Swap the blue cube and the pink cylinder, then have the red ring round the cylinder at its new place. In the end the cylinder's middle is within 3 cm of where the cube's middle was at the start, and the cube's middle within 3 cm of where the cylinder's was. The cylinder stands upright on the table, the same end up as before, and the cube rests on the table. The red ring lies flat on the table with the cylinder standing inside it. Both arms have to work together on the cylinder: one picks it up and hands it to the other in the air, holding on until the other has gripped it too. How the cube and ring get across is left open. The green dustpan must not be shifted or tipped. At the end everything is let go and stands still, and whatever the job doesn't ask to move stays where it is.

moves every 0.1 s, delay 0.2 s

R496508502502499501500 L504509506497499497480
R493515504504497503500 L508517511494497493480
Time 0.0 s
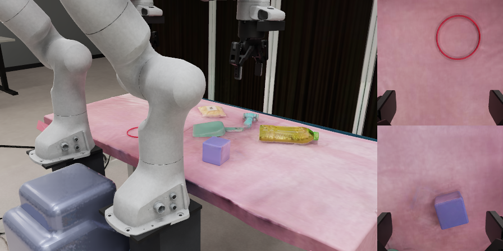C521 R543558504498600498425497433085e457472427 L455560595498600495429495430085e371472517

R488525506505496504500 L514529518491496490481
R483534507507495506500 L517540522488496489495
R481536507507495507500 L518544522487496490500
R480538508507495507500 L519547522487496490500
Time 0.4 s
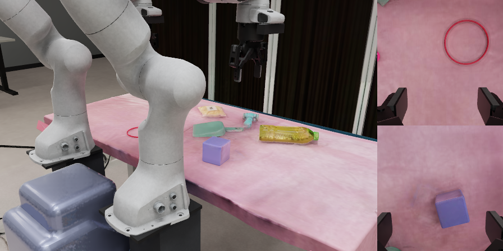C521 R542562505496600501427498431085e458472426 L458563600508599491431499428065e373470522

R480538508507495507500 L521547523487496490500
R481537509507496507500 L521543522489496490500
R482538509506496507500 L522542525489497490500
R482539509506495508500 L523540527489497489500
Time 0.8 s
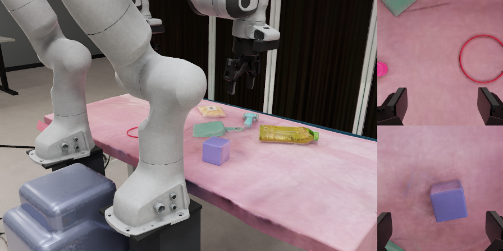C521 R538571507492599506430499428085e459472425 L461574605518597482434498425065e380467532

R483538510506495508500 L522539527490497489500
R483539510506495508500 L521541529490496490500
R483540510505495508500 L521543530490496490500
R483539509505496508500 L521542530491497490500
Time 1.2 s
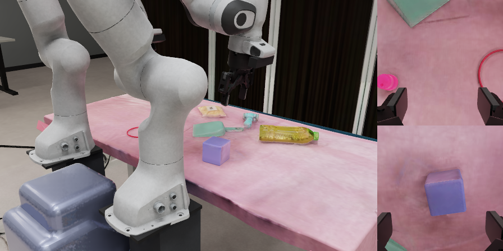C521 R533580509487598512433500425085e462471424 L467584611531591473437499423065e390465544

R483540509504495508500 L521544531492497490500
R483541508504495508500 L522544531491497490500
R484540508504495508500 L521542528491497490500
R486537506504496507500 L519539527491498490500
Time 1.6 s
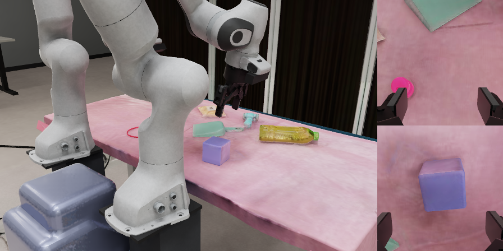C521 R528589512480597517437501422085e469469427 L472595619544584468441500420065e404466557

R488533505503496506500 L516534524491498490500
R490529504502497506500 L513528521492498490500
R492524503502497505500 L511523518493498491500
R494521502501498504500 L510518515495498492500
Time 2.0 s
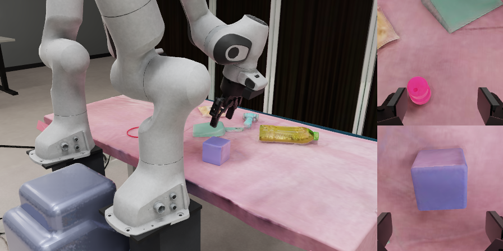C521 R524597514474594521440501420085e476467432 L477605625552577463443499418065e417472568

R496517501500498503500 L508512510496499494500
R496515501500499503500 L508510508496499494500
R496514501501498503500 L508509507496499493500
R497514502501498503500 L508509507496499493500
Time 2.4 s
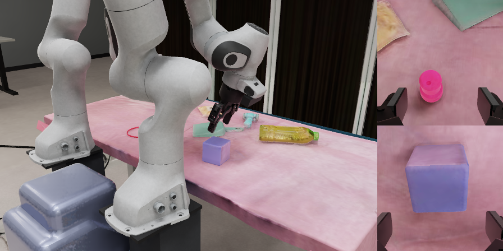C521 R522601514471593522442501418085e481466435 L478609629557572461444499417065e423476575

R497514501501498503500 L508511507496499493500
R497515501501498503500 L508513507496498493500
R498513501500499503500 L507511506496499494500
R499511500e508498520 L505509505497499495500
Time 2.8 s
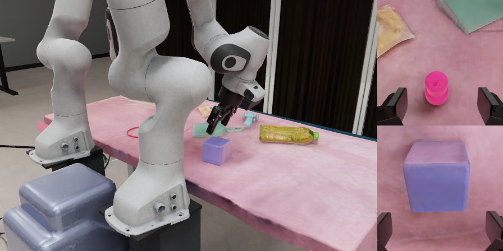C521 R521603515468592523443501418085e483465437 L480610630561569460445500416065e424478577

R501509500e506498518 L505507504498500496500
R502508501 L505504503498500497500
R503507500 L505503502498500497500
R503507500 L504503502498500497500
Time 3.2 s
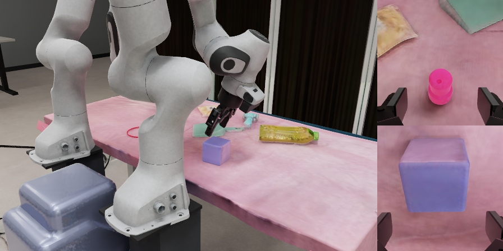C521 R520604515467591524444501417085e484465438 L480612631562567459446499416065e425480580

R503507499 L503504502498499497500
R502507499 L503504502498499497500
R502508499 L503504501498499497500
R502508499 L503504501499500497500
R502508499 L504504501
R503507499 L504504501
R503507499 L503504501
R503507499 L503504501
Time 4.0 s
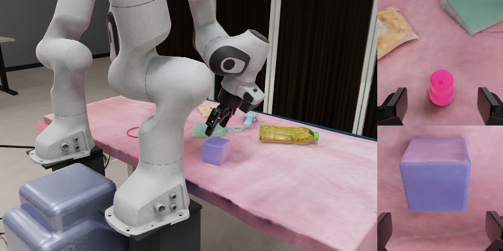C521 R520604515467591524444501417085e484465439 L480612631563566459446500416065e425480580

R502506499 L503504501
R502505500 L503504501
R502504500 L503504501
R502504500 L502504501
